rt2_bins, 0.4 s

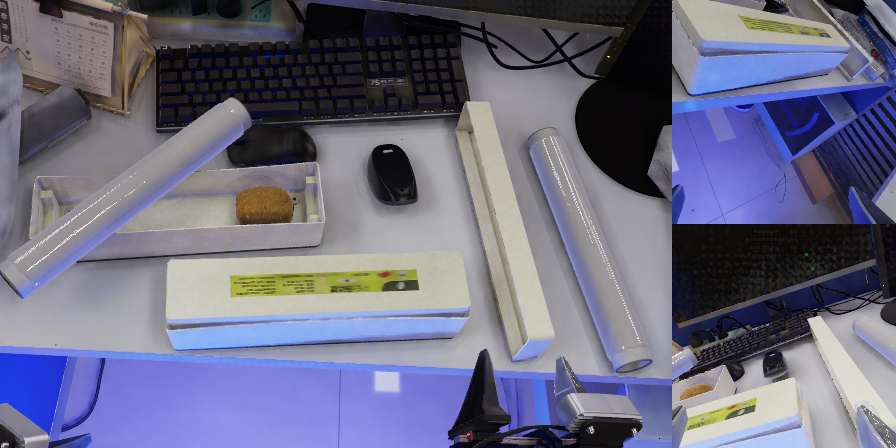R 230 -256 175, 100 2 1, 3 -94 -34, 86. L 169 134 110, 61 -71 -34, -52 -69 51, 86. Camera 9 -11 848, 49 -10 -87, -5 -100 8

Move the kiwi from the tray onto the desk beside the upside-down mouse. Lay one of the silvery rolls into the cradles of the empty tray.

0 145 145 126 120 153 134 0 161 128 139 153 126 121 15
